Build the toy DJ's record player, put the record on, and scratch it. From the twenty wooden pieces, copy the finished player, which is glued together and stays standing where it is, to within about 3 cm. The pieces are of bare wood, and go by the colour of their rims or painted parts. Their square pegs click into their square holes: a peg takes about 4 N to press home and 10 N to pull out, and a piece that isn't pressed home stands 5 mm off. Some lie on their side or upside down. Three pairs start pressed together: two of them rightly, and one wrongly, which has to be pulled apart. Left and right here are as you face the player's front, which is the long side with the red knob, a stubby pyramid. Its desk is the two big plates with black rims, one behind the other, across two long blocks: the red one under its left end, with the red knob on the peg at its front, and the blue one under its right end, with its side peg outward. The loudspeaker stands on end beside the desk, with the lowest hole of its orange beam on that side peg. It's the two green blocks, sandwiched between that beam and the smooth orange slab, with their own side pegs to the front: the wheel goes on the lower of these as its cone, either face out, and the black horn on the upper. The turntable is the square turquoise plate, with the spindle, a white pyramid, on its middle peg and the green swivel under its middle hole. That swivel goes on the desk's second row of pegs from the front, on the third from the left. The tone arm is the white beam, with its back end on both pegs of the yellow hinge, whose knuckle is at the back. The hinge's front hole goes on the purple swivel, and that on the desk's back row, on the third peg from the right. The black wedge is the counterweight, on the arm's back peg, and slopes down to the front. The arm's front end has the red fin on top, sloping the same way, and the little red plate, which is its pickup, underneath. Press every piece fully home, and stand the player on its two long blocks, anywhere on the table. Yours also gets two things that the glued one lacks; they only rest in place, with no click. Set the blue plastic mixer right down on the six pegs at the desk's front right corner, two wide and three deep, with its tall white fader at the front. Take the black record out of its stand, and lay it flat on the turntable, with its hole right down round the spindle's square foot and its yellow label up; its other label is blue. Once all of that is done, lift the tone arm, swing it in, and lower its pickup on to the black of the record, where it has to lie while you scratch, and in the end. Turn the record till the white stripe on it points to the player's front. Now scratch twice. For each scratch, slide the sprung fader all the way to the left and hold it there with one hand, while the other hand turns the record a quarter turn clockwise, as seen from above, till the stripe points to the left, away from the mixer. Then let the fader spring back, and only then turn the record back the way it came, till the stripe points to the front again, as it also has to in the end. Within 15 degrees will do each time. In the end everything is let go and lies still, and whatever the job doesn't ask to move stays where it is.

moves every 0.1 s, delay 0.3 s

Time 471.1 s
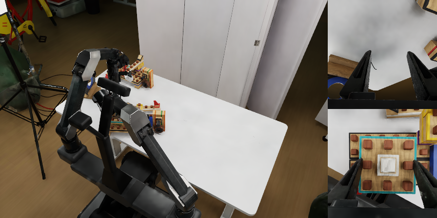C544 R443732484505577564600500493077 L430737532495600498524500403058

R497507500
R497503500
hold
hold
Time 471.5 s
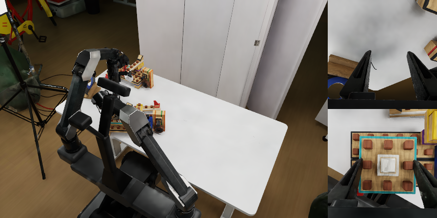C544 R442734484505577564600499493077 L430737532495600498524500403058

hold
hold
hold
hold
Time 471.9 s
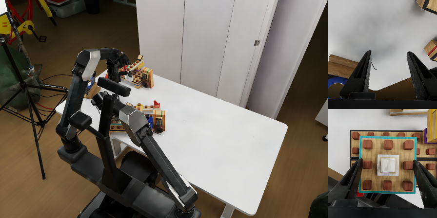C544 R442735484505577564600499493077 L430737532495600498524500403058

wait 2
R500502498500499501490
R500503496
R501502495
R500502495
R500502496
R500502496
R500502496
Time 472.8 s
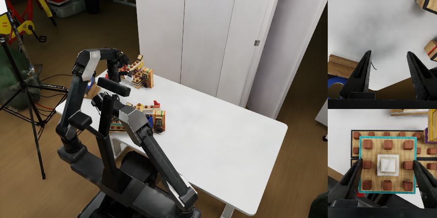C544 R442735483504576565600500493077 L430737532495600498524500403058

R500500496
R500501498
R501502500
R501502500
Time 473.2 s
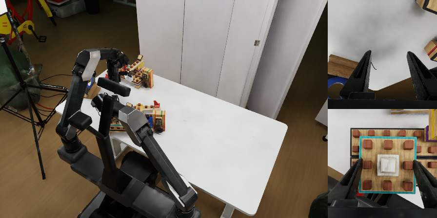C544 R441736483504576565600500493077 L430737532495600498524500403058

hold
hold
hold
R501503498499499499490
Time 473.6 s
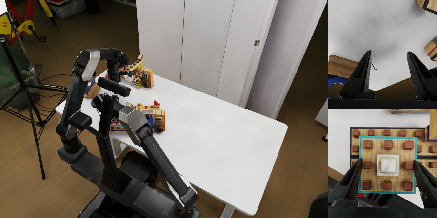C544 R441737483504576565600500493077 L430737532495600498524500403058

R501506498
R502508498498499499490
R502510497497499498490
R502511497497500498490
R503513497497500498490
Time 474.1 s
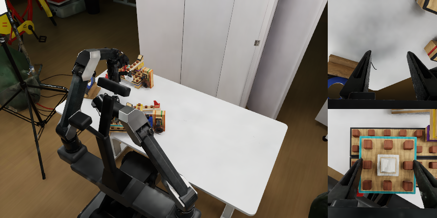C544 R442737483503576565600501494077 L430737532495600498524500403058

R503514496496499498490
R503516495496499497490
R504517494495500496490
R505518493494500496490
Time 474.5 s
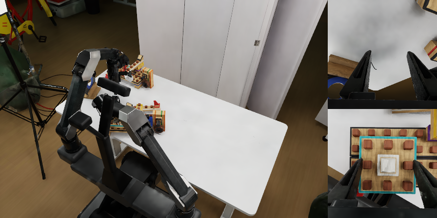C544 R442738483503576565600501494077 L430737532495600498524500403058

R505520492494499495490
R506523491493499495490
R506524491493500495490
R507527490492500494490
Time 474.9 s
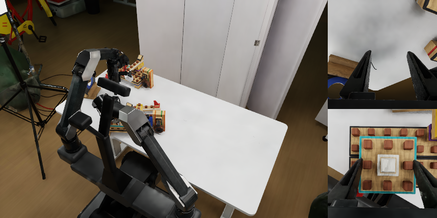C544 R442738483503577564600501495077 L430737532495600498524500403058

R508529489491499493490
R508532488490499493490
R509534487490499492490
R510536486489499492490
R510539485488499491490
R500500500500500500490
hold
R501505498
R501505498
R501502499499500499517
R500500500500500500517
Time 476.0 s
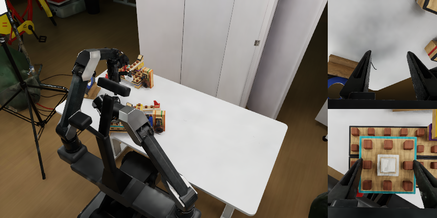C544 R442738482503577564600501495077 L430737532495600498524500403058

R500499499500500500515
R500497499
R500492497
R499486495
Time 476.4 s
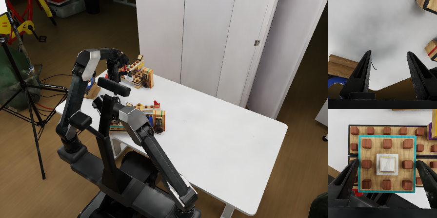C544 R442738482503577564600501495093 L430737532495600498524500403058

R500477498498498504500
R502472501495496508500
R507474514496492510500
R510480525497489512500
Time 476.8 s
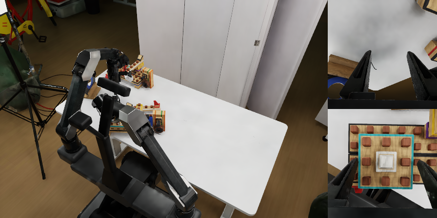C544 R441735480501579561600502497093 L430737532495600498524500403058

R509486528503488505500
R506488528509487498500
R499490521510486494500 L509501497500503501500
R498490517511487492500 L518502495500506501500
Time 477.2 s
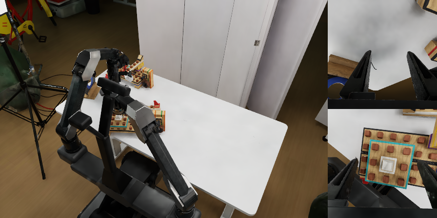C544 R444727487482580557598513513093 L430737532495600498524500403058

R500489511509485494500 L528504490499509500500
R503490504505483495500 L532504487500510500500
R509487496503483497500 L532504486500510500500
R510480492503483500500 L530504486500510500500
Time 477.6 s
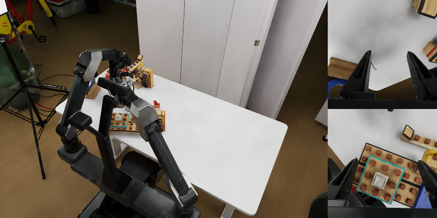C544 R442722493475573563593501537093 L434738531493600498519500402058

R512480486502483502500 L525505487500509501500
R513481483501483503500 L522504487500508501500
R513484482501485503500 L518504489500506500500
R512485483501487503500 L516504491500505500500
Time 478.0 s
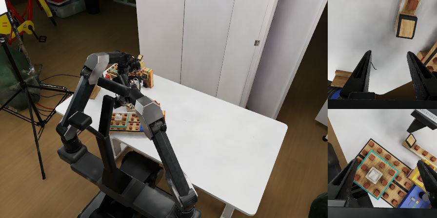C544 R444717490459572556580498561093 L445740526493600499507500400058

R510489484501489503500 L513504492500504500500
R509492487501492503500 L512504492500504500500
R508494489501493502500 L510503493500504500500
R507495490501494502500 L509504494500503500500
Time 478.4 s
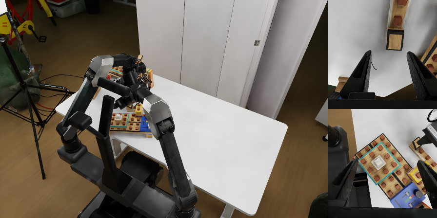C544 R447711482445569547565500576093 L451741522492600500500500400058

R506496492501495502500 L508505495
R506498493502496501500 L507506496500502500500
R505500495501497501500 L505506496
R504502495501497501500 L503507497
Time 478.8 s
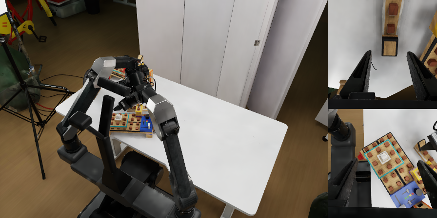C544 R449709477438566542557502582093 L453742520492600500496500400058

R503505497 L502508498
R502507498 L501508498
R501507499 L501505498
R501507500 L501502498
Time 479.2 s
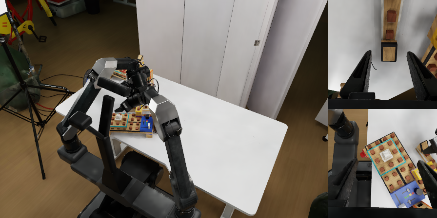C544 R450709475435565540554501584093 L455745520493600500495500400058

R501505500 L502500498
R501502500 L502500499
L502500499
L502500499
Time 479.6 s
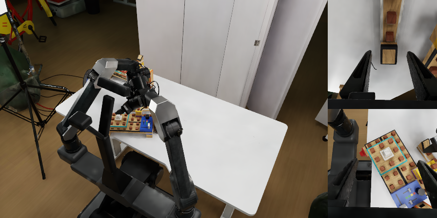C544 R450712475435565540554501584093 L455746520492600500495500400058

hold
hold
hold
hold
L499510500
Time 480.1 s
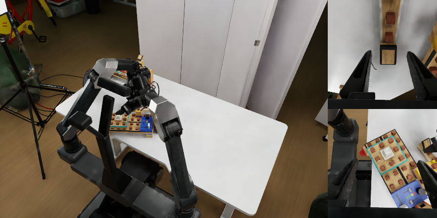C544 R451712475435565540554501584093 L455746519492600500495500400058

L499518500
L497520498499501501500
L497516499
L497513499
L498511499
L498509500
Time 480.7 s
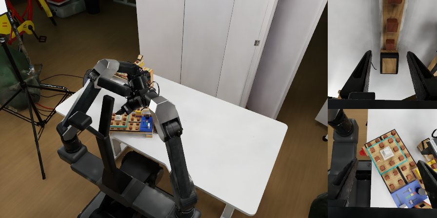C544 R451712475435565540554501584093 L455752520493600501495500400058

L498509500
L498507500
L498507500
L498507500
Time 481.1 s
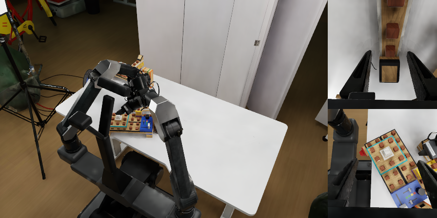C544 R451712475435565540554501584093 L455756520493600501495500400058

L498505500
L498502500
hold
hold
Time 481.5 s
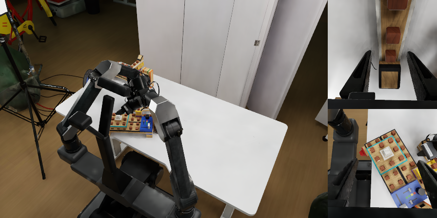C544 R451712475435565540554501584093 L455758519493600500494500400058

L499501500500500500460
L499501500500500500460
L500500500500500500460
L500499501500500500470
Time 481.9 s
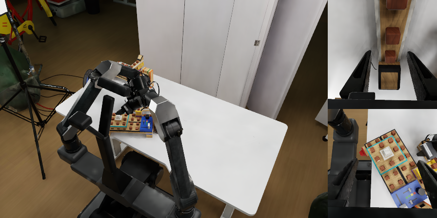C544 R451712475435565540554501584093 L454758519493600500494500400044

L500499500500500500470
L500500500500500500470
hold
hold
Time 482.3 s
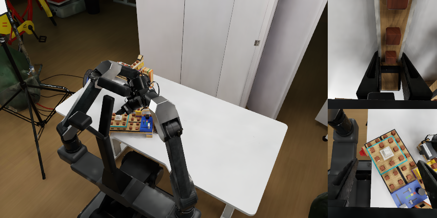C544 R451712475435565540554501584093 L454758519492600500494500400031

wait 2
R508495498 L500491500
R515490496 L500481500
R522485494 L505470501501504498490
R523484492500500500500 L509462502503508495490
R518488494 L508469502504506495490
R515489494 L508469500504507496490
R515489493 L507466497504510496490
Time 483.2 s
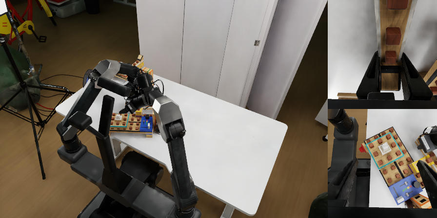C544 R458707473435565540553500585093 L454750519492600500489499401031

R517486493500500500500 L509461498505510495490
R512490495 L507470499504506496490
R513490494 L506471497504509496490
R516488490 L504467494505513496490
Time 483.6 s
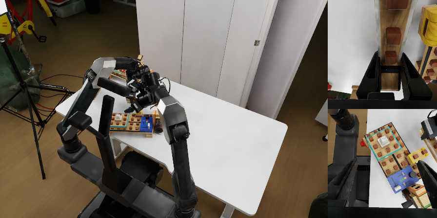C544 R464703470436565540553501585093 L457738519497600505477504403031

R517487490 L504467493505511495490
R517485489 L504467492505514495490
R519485487 L503469490505517497490
R518486487 L503471489506518498490
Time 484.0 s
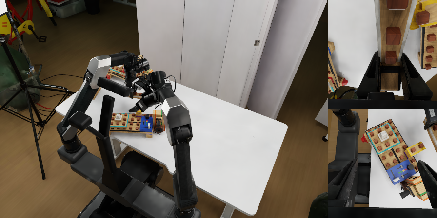C544 R470699467436565540553501585093 L458727517503599510464510407031

R515487488 L504474489506519498490
R512490489 L504479489505519498490
R511492491 L504483489505519499490
R509494492 L504487489505519500490
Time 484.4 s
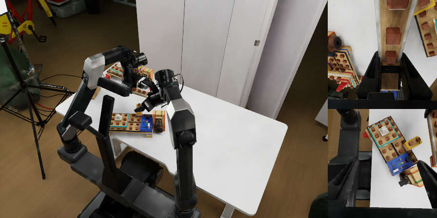C544 R476694462436565540553501585093 L459717513508599514440516421031

R508494492 L504489490505519500490
R506496493 L504492490504519501490
R506497494 L504495490504518502490
R505500495 L504500490504518503490
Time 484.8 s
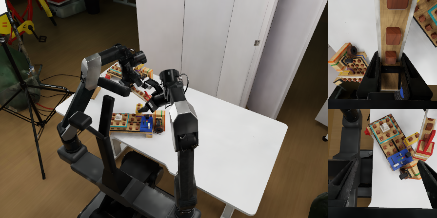C544 R480692458436565540553501585093 L460712509512598518421520443031

R505502495 L504502490503519504490
R503505496 L504508490502518505490
R501507497 L505514491501518506490
R500508499 L504519492500516507490
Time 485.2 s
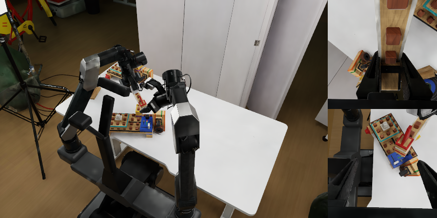C544 R482691456435565540553500585093 L462712506512597519407518468031

R500508499 L503521493500513508490
R500505499 L502520494500511507490
R500502499 L502519494499509506490
L501515495499507504490
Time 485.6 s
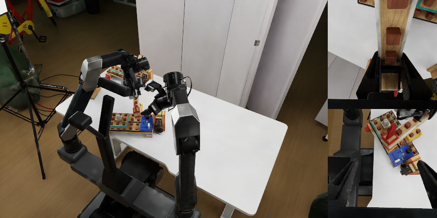C544 R483693456436565540553500585093 L463718503508598518401509490031

L501513496500505503490
L502511497500504502490
L502510497500504502490
L503508498
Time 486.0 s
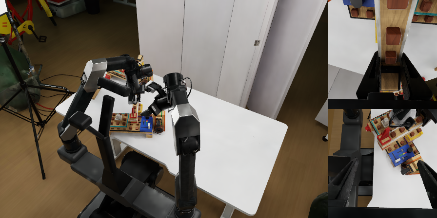C544 R483694456436565540553501585093 L463724501503599516400503501031

L502507499
L503507499
L503507499
L503507499
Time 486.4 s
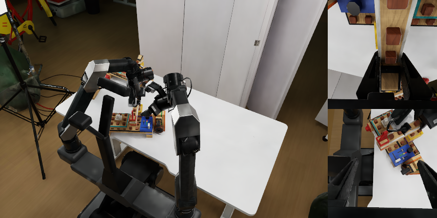C544 R483694455435565540553501585093 L464727501502599516400501504031

L503508499
L502505499
L501502499
hold
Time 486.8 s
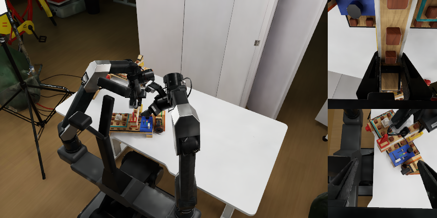C544 R483694455435565540553501585093 L465730501502599516400501505031

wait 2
L503502500
L505505499500501500490
L504505499
L502504499
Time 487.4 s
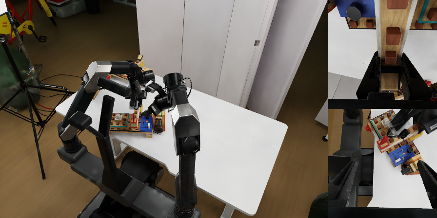C544 R483694455435565540553501585093 L465731500502599516400501505031

L501503500
L501503500
L500503500
L500503500
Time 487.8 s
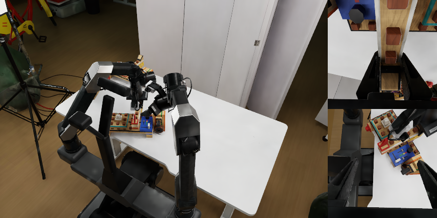C544 R483694455435565540553501585093 L466732500502599516400501505031

L500503500
hold
hold
hold
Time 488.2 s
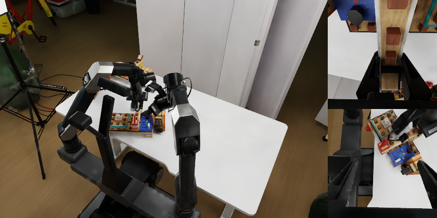C544 R483694455435565540553501585093 L466734500501599516400500505031

hold
L500504499499501501490
L499508499
L498510498499500502490
L498511498498500503490
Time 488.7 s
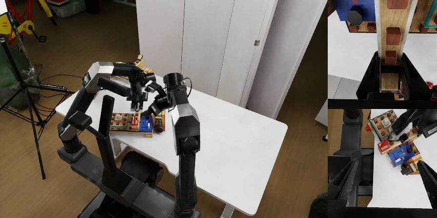C544 R483694455435565540553501585093 L466734500501599516400501506031

L496514497497500504490
L494517496497500506490
L494516496496500506490
L494517495496500506490
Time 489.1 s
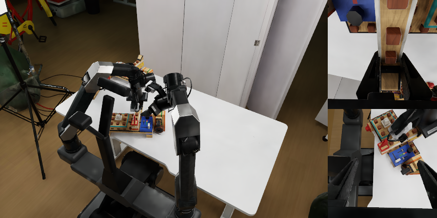C544 R483694455435565540553501585093 L466734500502599516400501506031

L493519494495500507490
L492521494495500508490
L491523493495500509490
L489525492494500510490
L488528492493500511490
L500500500500500500490
hold
L499503499
L498503499
L499502499499500501518
L499500500500500500518
L500498500500500500514
L500495500
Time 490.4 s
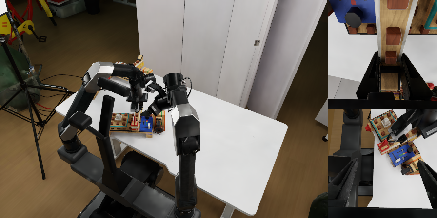C544 R483694455435565540553501585093 L466735500502599516400501506033

L501488499
L502483499
L501472503501497498500
L498464506501493496500
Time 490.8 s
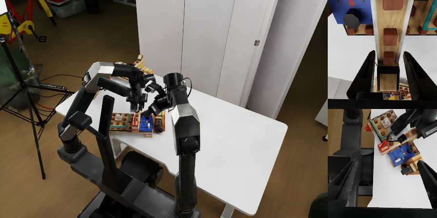C544 R483694455435565540553501585093 L465734500500599516400499506047

L495461513501488492500
L492463519502484490500
L489470522502481490500
L488474521501481490500
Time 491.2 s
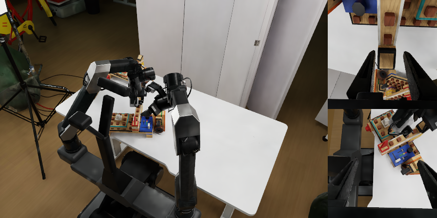C544 R483694455435565540553501585093 L465723501503599516400504497047

L486481521500482491500
L486485521500481492500
L485488521500480493500
L485492521499481493500
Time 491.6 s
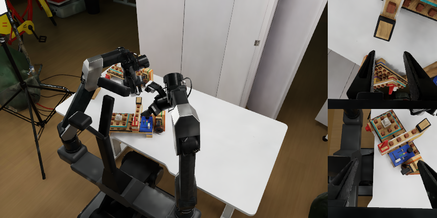C544 R483694455435565540553501585093 L461714509510598519405516472047

L485493521499481493500
L483494521499481494500
L483495520499481494500
L482496520499480494500
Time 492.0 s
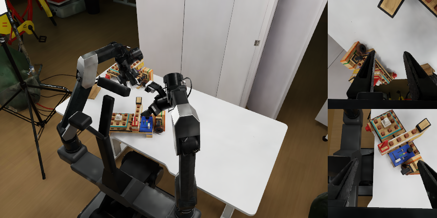C544 R483694455435565540553501585093 L456711517514597521419523447047

L482496519499481494500
L481496518499481494500
L480497518499480493500
L480496518499481493500
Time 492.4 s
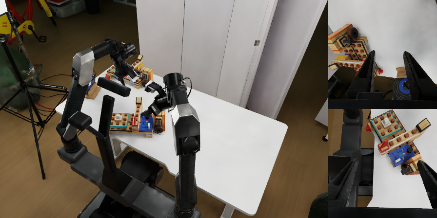C544 R483694455435565540553501585093 L450710525515596524438528427047

L479496517499481494500
L479496516499481494500
L479497515499481494500
L478497516500480493500
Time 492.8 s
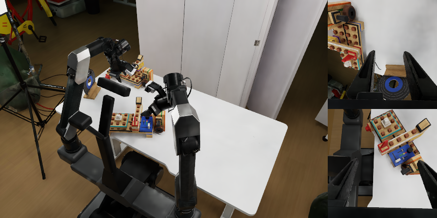C544 R483694455435565540553501585093 L443709532516595526463531412047

L478497515500481493500
L477496514499481493500
L477496513499481493500
L476497513500481494500
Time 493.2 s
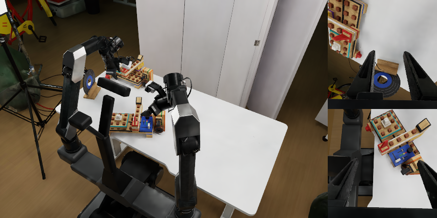C544 R483694455435565540553501585093 L435709538517594530491531405047

L476497511500481494500
L476497511500481493500
L475497511500481493500
L474497510500481493500
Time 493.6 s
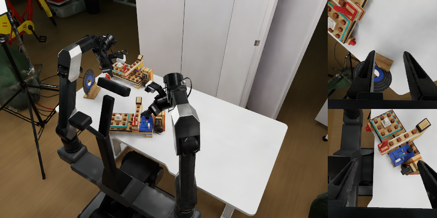C544 R483694455435565540553501585093 L427709542517593533519529406047

L475497509500481493500
L475497508500481493500
L475497508500481493500
L474497507501481492500
